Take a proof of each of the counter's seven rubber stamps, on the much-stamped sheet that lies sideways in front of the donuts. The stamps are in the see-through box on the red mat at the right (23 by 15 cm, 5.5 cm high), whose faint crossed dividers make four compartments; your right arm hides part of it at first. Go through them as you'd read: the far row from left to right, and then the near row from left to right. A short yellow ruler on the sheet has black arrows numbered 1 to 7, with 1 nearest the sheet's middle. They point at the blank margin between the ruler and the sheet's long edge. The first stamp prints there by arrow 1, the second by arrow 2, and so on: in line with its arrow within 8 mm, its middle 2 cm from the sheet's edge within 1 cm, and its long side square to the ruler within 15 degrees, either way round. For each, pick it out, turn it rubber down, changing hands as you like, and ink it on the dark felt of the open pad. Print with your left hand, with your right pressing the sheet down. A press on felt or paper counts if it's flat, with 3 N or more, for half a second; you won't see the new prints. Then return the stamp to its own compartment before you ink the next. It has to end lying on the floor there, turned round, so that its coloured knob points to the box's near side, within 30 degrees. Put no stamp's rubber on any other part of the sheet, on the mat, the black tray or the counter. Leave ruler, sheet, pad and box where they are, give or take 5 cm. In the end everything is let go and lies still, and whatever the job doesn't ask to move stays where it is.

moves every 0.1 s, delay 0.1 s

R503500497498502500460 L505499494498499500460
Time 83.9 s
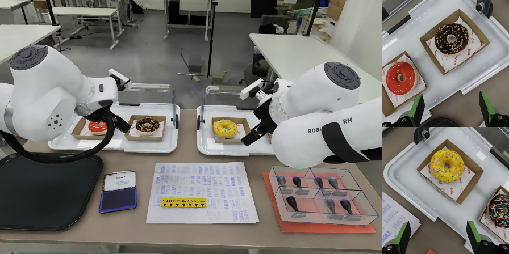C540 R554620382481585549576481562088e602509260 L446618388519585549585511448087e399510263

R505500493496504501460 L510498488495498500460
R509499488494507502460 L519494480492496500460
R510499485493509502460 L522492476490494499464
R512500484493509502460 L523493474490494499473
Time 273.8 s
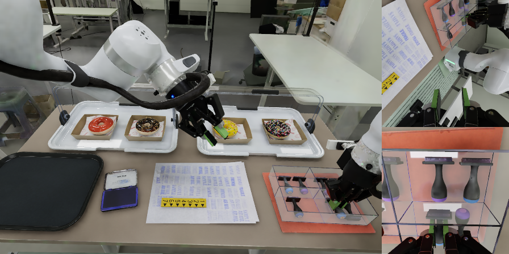C540 R608643332493600495600507497014e636522232 L523595348566558452559421486038e414514288

R500502500
hold
hold
R500498500500499500514
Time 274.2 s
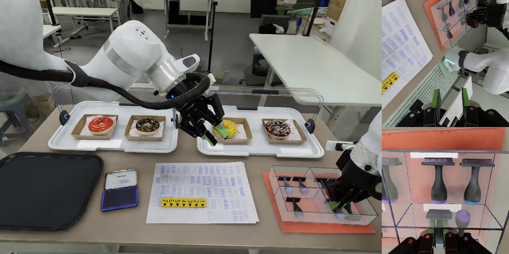C540 R608643332493600495600507497013e636522233 L523595348566558452559421486038e414514288

R500496500500499500510
R502481501500500500510e510512486
R503467501e513517478
R503462501
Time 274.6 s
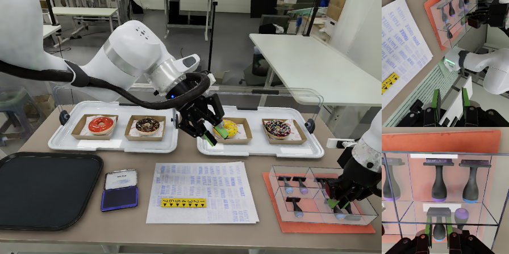C540 R609639333493600495600507498024e637523231 L523595348566558452559421486038e414514288

R502468499499500499500
R505484497498500493500
R508494495497500490500
R506501496498500492500
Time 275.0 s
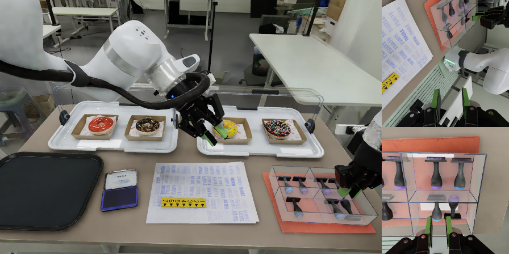C540 R611629332499600494600501498023e639527225 L523595348566558452559421486038e414514288

R506501498498501493500
R508499498498501492500
R508499496498500491500
R506499498498500493500
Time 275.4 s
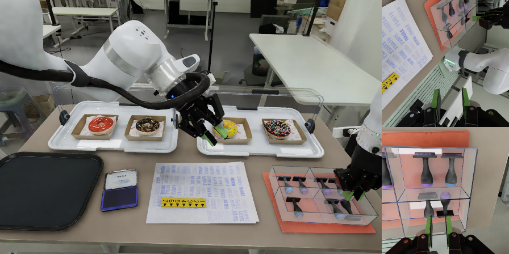C540 R613629331510599491599490498023e636525228 L523595348566558452559421486038e414514288

R505499498499501495500
R504500499499501496500
R502499499
hold
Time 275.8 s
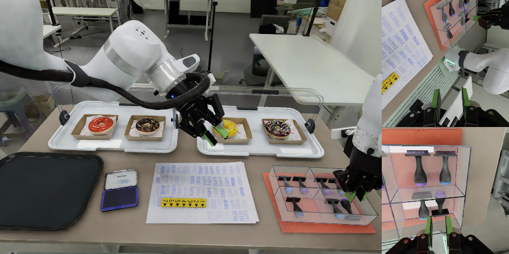C540 R615629331517598489599483498023e634523229 L523595348566558452559421486038e414514288

hold
hold
R502504499
R503509498500499500500
R504522497
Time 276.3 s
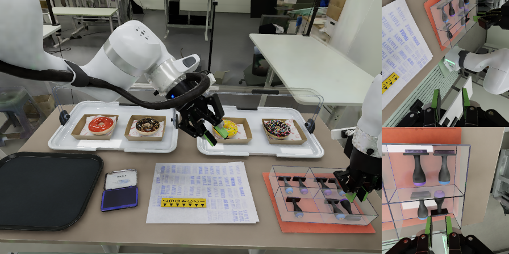C540 R615630330517598489598482498023e634522230 L523595348566558452559421486038e414514288

R505531497
R505529498
R504522499
R502512500
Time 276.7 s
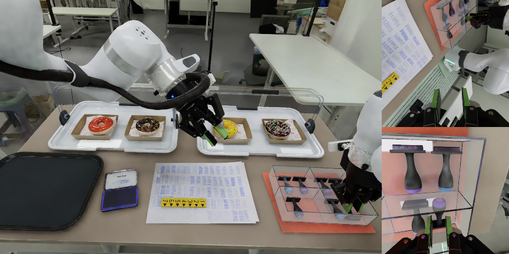C540 R617640329517598489598482499023e632520233 L523595348566558452559421486038e414514288

R502509499
R501504500
R501502500
hold
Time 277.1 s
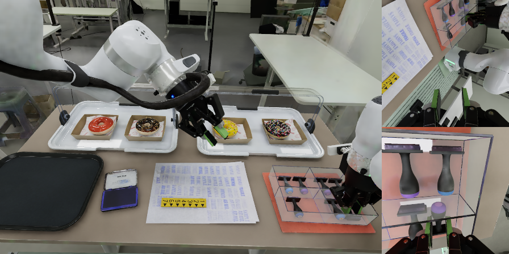C540 R618643329517598489598482498023e631519235 L523595348566558452559421486038e414514288

hold
R500501501500499500476
R500501500500499500476
R499501500500500500480e507502501
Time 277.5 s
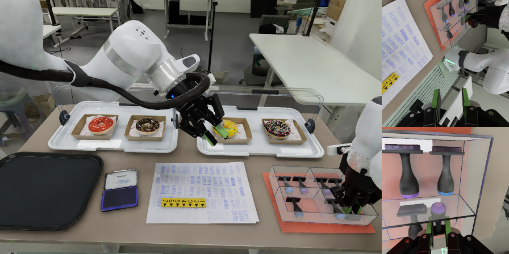C540 R618643329517598489598482499018e631519235 L523595348566558452559421486038e414514288

R499500500500500500485e508503501
R499496500500500500485
R498493500500500500485
R496478501
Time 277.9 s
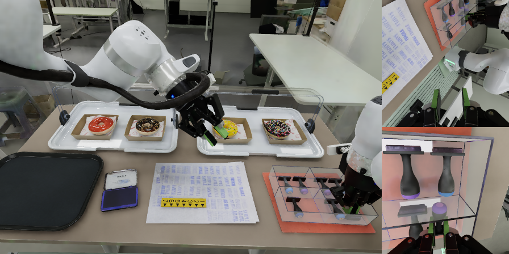C540 R617643329517598489598482499015e633520235 L523595348566558452559421486038e414514288

R494466503
R495469503
R494472502
R492470502
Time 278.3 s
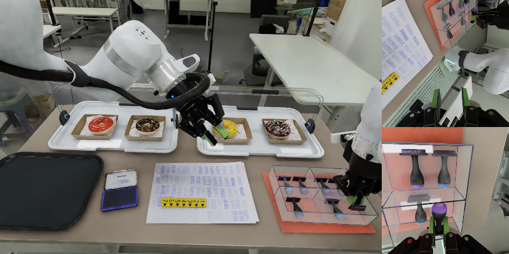C540 R616632330517598490598482499015e636523230 L523595348566558452559421486038e414514288

R494474502
R487480501501497502490
R477484502502493503490
R468477502503492503490
